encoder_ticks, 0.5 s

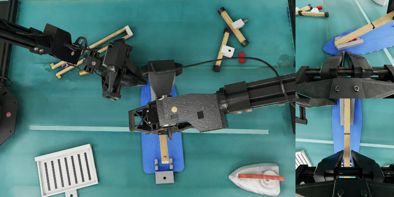R joints 7 23 -1 -8 69 95, -25 -21 88, 12 1 -99, 6 -100 0, 15. L joints 28 25 42 54 -42 -23, 105 30 19, -18 -84 -52, -98 20 0, 0. Camera -164 5 799, 27 1 -96, 0 -100 -1
2127,2307,2036,1960,2828,3134,15,2370,2328,2522,2665,1566,1792,0

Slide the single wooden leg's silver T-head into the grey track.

2172,2325,2042,1907,2820,3197,0,2370,2328,2522,2665,1566,1792,0
